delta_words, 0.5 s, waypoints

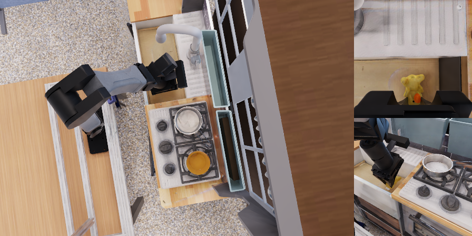R -67 1026 177, 36 93 5, 17 -1 -99, 22. Camera 962, 0 100 5, 100 0 0

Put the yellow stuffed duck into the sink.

R right 3 down 14 away 2 tipright 1 close 22
